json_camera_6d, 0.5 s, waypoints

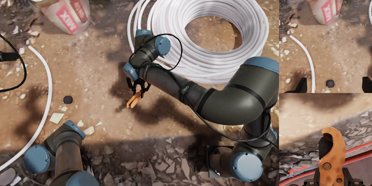R -6 11 913, -6 93 36, 94 17 -28, 37. L -493 -136 640, 1 -23 97, 100 2 0, 87. Camera 1155, -1 -27 -96
{"right": {"position": [-0.006, 0.011, 0.913], "rotation": [0.325, -0.325, 0.888, 0.943, 0.174, -0.282], "gripper": 0.037}, "left": {"position": [-0.493, -0.136, 0.640], "rotation": [0.018, -0.973, -0.230, 1.000, 0.020, -0.003], "gripper": 0.087}}

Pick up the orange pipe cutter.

{"right": {"position": [-0.106, 0.015, 0.920], "rotation": [0.363, -0.228, 0.903, 0.927, 0.189, -0.325], "gripper": 0.000}, "left": {"position": [-0.493, -0.136, 0.640], "rotation": [0.018, -0.973, -0.230, 1.000, 0.020, -0.003], "gripper": 0.087}}
